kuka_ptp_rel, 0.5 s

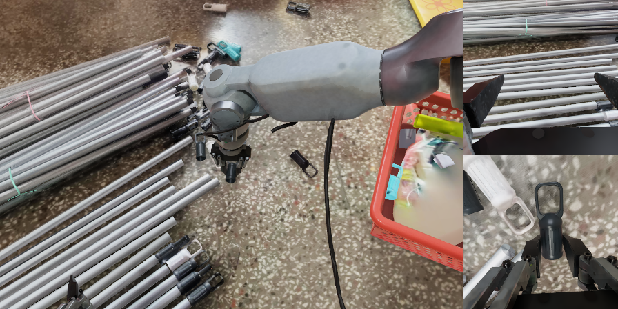R joints -21 66 -39 51 136 -14 60, 486 -206 18, -1 0 -100, -73 -68 0, 27. L joints 92 -70 -25 -115 -17 27 -6, 422 209 232, 81 -12 -57, -14 -99 0, 101. Camera 198 28 707, 41 -33 -85, -64 -77 0

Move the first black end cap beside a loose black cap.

R: PTP_REL {A1 0.42, A2 -4.55, A3 2.71, A4 10.84, A5 1.43, A6 2.65, A7 7.77}
R: GRIP(0.0)
